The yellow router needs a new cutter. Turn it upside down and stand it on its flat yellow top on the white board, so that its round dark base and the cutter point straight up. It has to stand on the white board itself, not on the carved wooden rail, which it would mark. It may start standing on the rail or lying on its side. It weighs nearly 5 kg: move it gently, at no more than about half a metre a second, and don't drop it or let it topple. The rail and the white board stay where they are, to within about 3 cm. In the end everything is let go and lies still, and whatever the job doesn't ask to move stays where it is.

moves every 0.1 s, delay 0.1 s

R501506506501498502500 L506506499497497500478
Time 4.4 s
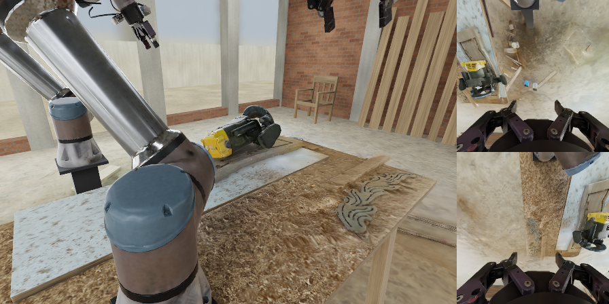C521 R554489367538588529439500579088 L417488538539588529438501579088

R502512512503496504500 L513511499495494500478
R503523525506491508500 L525522497490489500478
R504534535508488511500 L536532495485484500490
R504542544510485514500 L544540493482480500490
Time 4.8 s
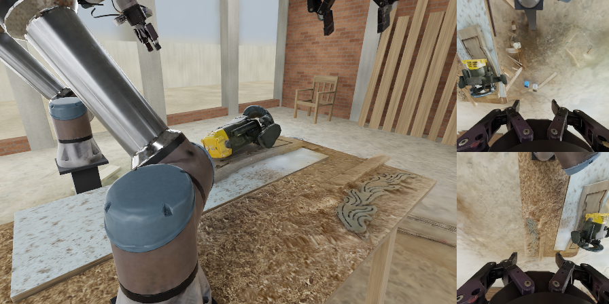C521 R555491369535588532437497578088 L419491537537589527435504576071

R504546549511483515500 L549546491481477500500
R502549552512482516500 L551550489481476500500
R501551553512482517500 L552552487481475500500
R499552554512481517500 L552554485481474500500
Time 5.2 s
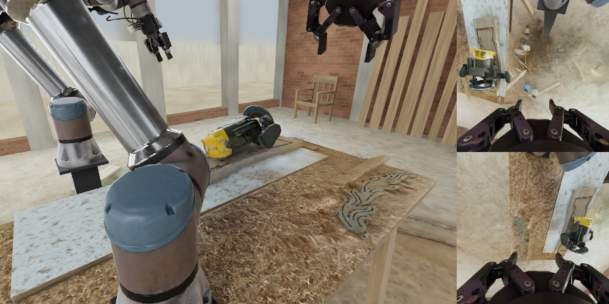C521 R556501380519588543428483568088 L430501536533592520422515561066

R497553554512481518500 L552555484482473500500
R494554554512481518500 L552556481482473500500
R493555554512482518500 L552556480483472500500
R490555555513482518500 L552557478483472500500
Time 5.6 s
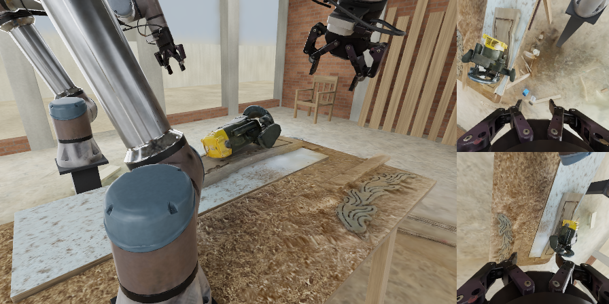C521 R556514393499585553423466553088 L443514532530595512411523540066

R488555555513482518500 L552557476484472500500
R486555555513482518500 L551557474484472500500
R484555554513483517500 L551557472484472500500
R482554554514483517500 L550556471485471500500
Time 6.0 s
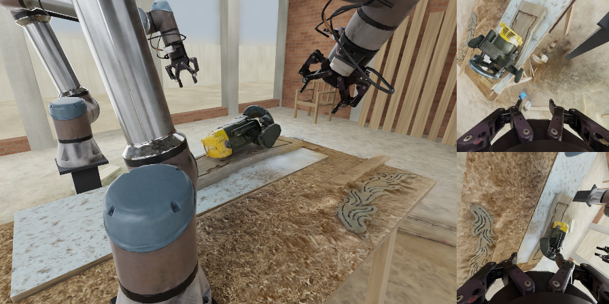C521 R553527406478577560422449537088 L455527527528596506405527514066

R481553553514484517500 L550555470485471500500
R479552553514484517500 L549554469485471501500
R479551552514485517500 L549553468485471501500
R479548552514486516500 L548551468485471501500
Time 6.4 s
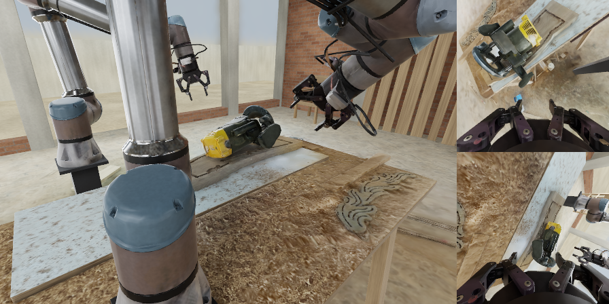C521 R549540419460565564427435520088 L467541520527596500404527488066

R479546551515487515500 L547550467485471501500
R479543550515489514500 L546548468485471501500
R479542549515490514500 L545546468485472501500
R481538545514491512500 L542542470486473501500
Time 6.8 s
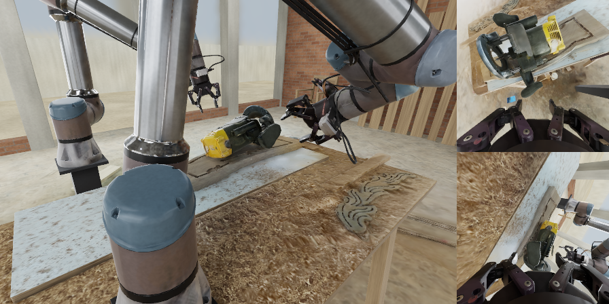C521 R544551431445551566434425504088 L478553512526596495410523462066

R483535542514493511500 L540538472486474501500
R486529535512494509500 L533532477488478501500
R489523529510496507500 L527526481490482501500
R493516520507497505500 L519517487493488500500
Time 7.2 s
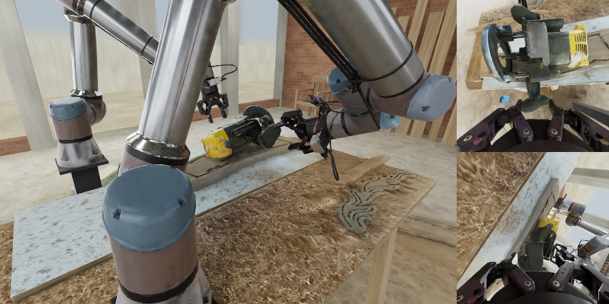C521 R540559441436538567442419491088 L488562506527596490421516442066

R496510513504499503500 L512510492496493500500
R498505508 L507505495498496500500
R499502504 L504502497
R499501502 L503501498
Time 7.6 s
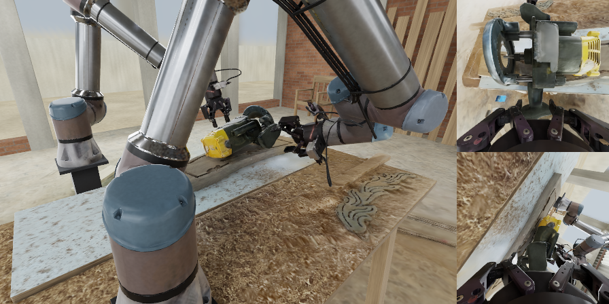C521 R538562444434533567445418486088 L491566504528595488425513435066

L502500499
L502500500
hold
hold
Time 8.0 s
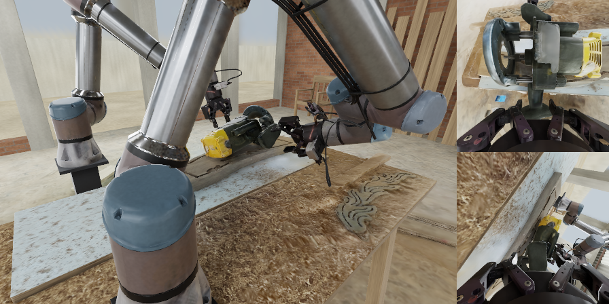C521 R538563445434533568445418486088 L491566503528595488426513434066

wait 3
R496500503 L501504499
R493500506 L502508497
R489501509 L504513496
R487502511 L504517495
R486502512 L504519495
R488501511 L503516496
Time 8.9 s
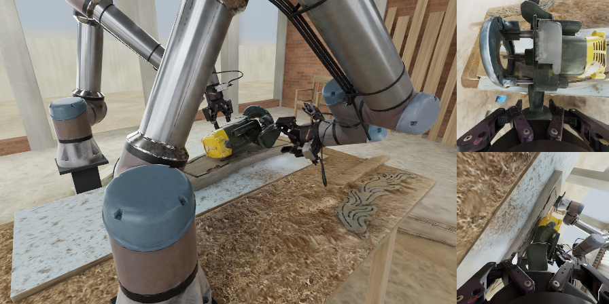C521 R536563447434533568445418486088 L493568503528595488426513434066

R489502510 L503515496
R490502510 L503514497
R491502509 L503514497
R492502509 L503513498
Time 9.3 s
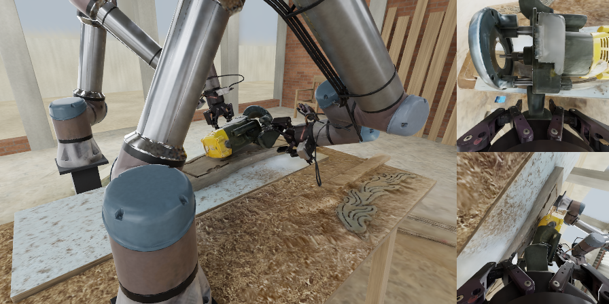C521 R533564449434533568445418486088 L494571502528595488426513434066

R492502508 L502513498
R493502508 L502512498
R494503507 L501511498
R494503506 L501510498
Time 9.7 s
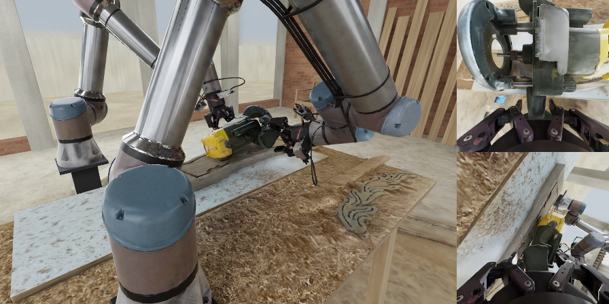C521 R531565451434533568445418486088 L495574501528595488426513434066

R495503506 L501509498
R495502505 L501508499
R496502505 L501507499
R496502504 L501507499
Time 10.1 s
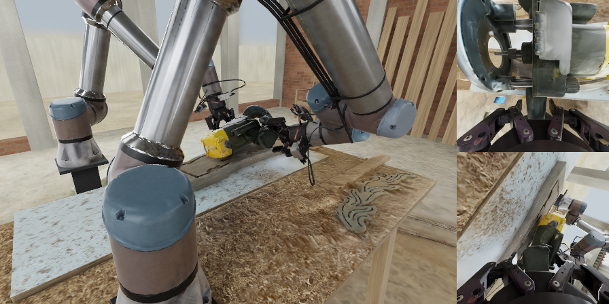C521 R530565453434533568445418486088 L495576501528595488426513434066

R497502504 L500506499
R497502504 L500506499
R497501503 L500505499
R497501503 L500505499
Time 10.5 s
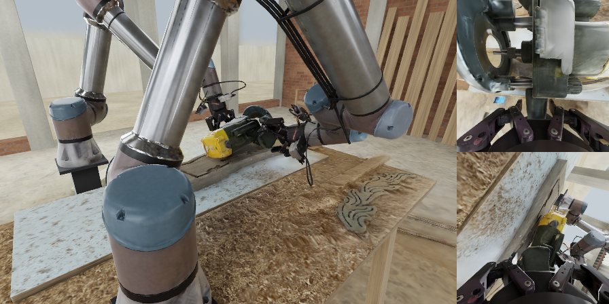C521 R529566453434533568445418486088 L495577501528595488426513434066

R498501503 L500505499
R498501503 L500505499
R498501503 L500505499
R497501503 L500505499
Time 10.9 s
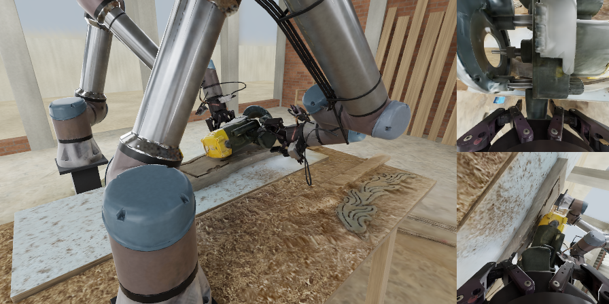C521 R528566454434533568445418486088 L496578501528595488426513434066

R497501503 L500505499
R497501503 L500505499
R497501503 L500505499
R498501502 L499504499
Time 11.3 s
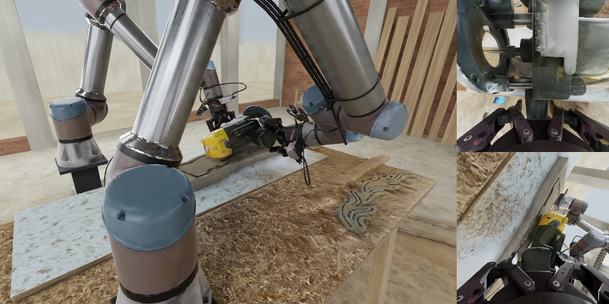C521 R527566455434533568445418486088 L496579501528595488426513434066

R499501502499500501460 L499503499499500500460
R499501501499500501460 L499502499499500500460
R500500501499500500460 L499502499499500501460
hold
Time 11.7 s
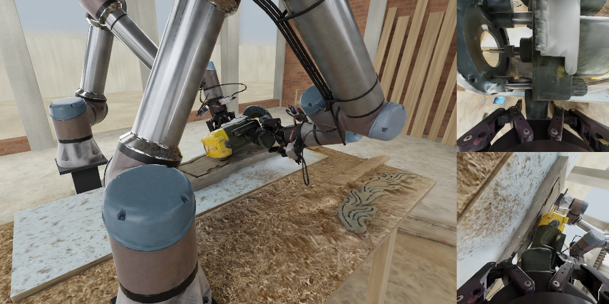C521 R527567455434533567445418486082 L496580500528595487426513434059

R501500500500500500460 L499501500500500501460
R500499500500500500460 L499500501500500500461
R501499500500500500460 L499500500500500500463
R501499500500500500460 L499500500500500500463
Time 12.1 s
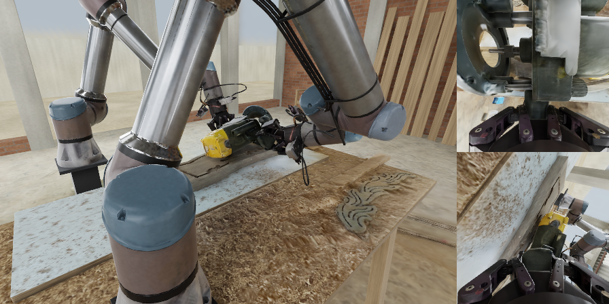C521 R527567455434533567445417487062 L496580500528595487426513434038

L499500500500500500463
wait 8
R500500500
L500500500
hold
hold
hold
hold
R500497501 L500497500
R500494501 L500494499
R500489501 L500489499
R500484501 L501484498
R500480501 L502480498
R501477502 L505476498
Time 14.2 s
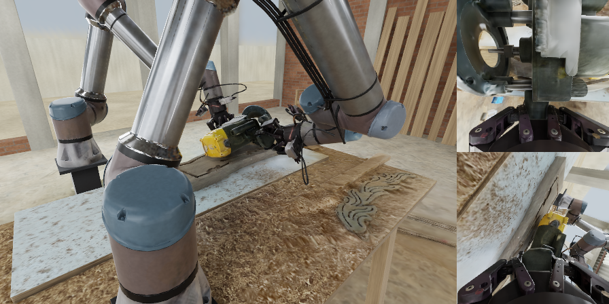C521 R526566455433533567446417487062 L495579500527596487426512434038

R501481502 L505480498
R501486503 L505484498
R501490503 L504488498
R500493503 L504490498
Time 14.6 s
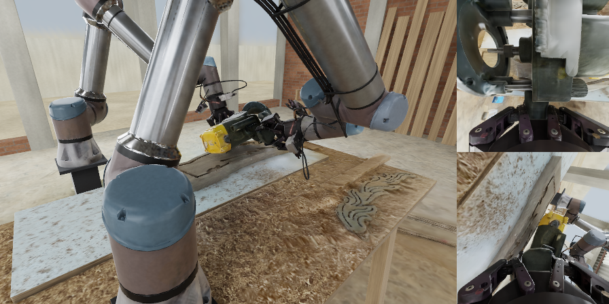C521 R526562455434533567446417487062 L495576500526596487426512434038

R500495503 L504492498
R501495502 L505492498
R501496502 L505492498
R501496502 L505492498
R501496502 L505492498
R501496502 L505492498
R501496502 L505493498
R501496502 L505493498
R499494500502499499490 L502491494500499497490
R497492497503498498490 L499489491501498496490
R495490494504497497490 L495486487502497496490
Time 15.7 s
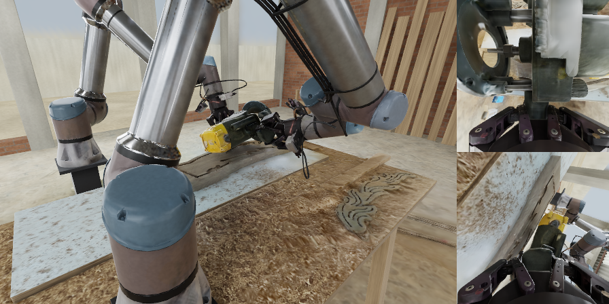C521 R526561455433533567446417487062 L495576500526596488426512434038

R494489491504496496490 L493485484503496495490
R493488490504496496490 L491484483503496495490
R494489491504496496490 L492486485502497495490
R493490491504496497490 L491486485502496495490
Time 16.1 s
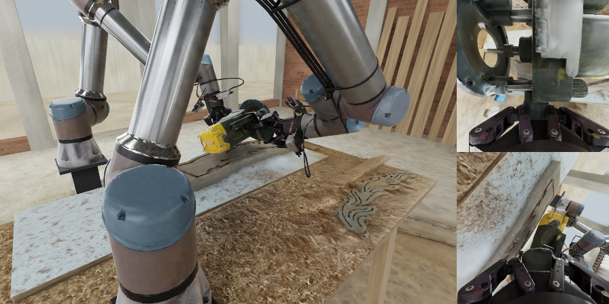C521 R525560453432533566444419483062 L493574497528595491428515432038

R493490490504496497490 L491486484503496495490
R492490490504495496490 L490485483503496495490
R494490491504496497490 L492486485503496495490
R493490491504496497490 L491486485503496495490
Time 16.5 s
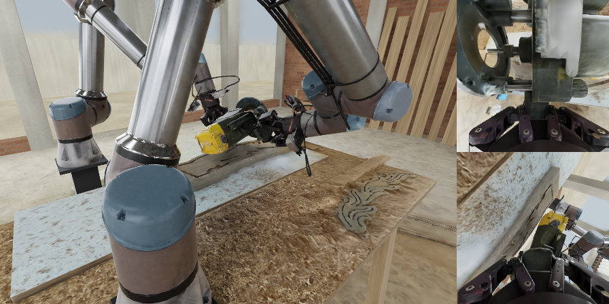C521 R523558451430533564443421479062 L490572494531595494431518430038

R493490491504496496490 L491486484503496495490
R493489490504496496490 L490485484503496495490
R494490492504496497490 L492486485503496495490
R493490491504496497490 L491486485503496495490
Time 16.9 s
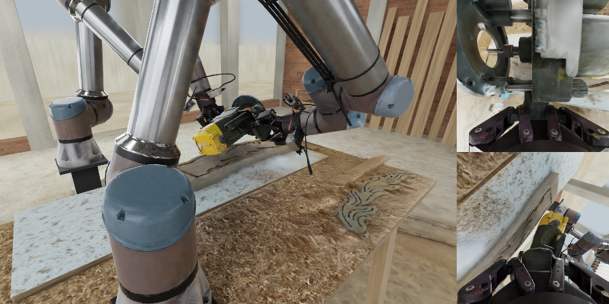C521 R521556449429533562442423475062 L487570491534594498434522428038

R492491491504496497490 L490486484503496495490
R492490490504495496490 L490486483503496495490
R493491492504496497490 L491487485503496495490
R493491491504496497490 L491487485503496495490
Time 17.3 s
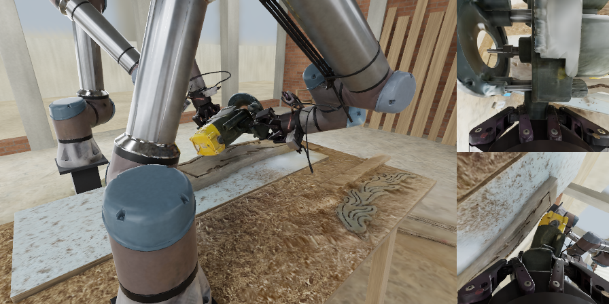C521 R519555446428533560441425471062 L483568488536593502437525426038

R492491491504496497490 L491486484503496495490
R492490490505496496490 L490486484504495495490
R493491492504496497490 L491487485503496495490
R492492491504496497490 L490487485504496495490
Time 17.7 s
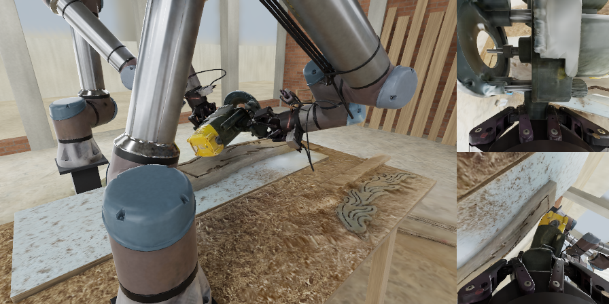C521 R518553444426533559440427466062 L480566484538592506441529425038

R491492491504496497490 L490487485504496495490
R491491490505495497490 L489486484504495495490
R492492492504496497490 L491487486503496496490
R491492491505496497490 L490487485503496496490
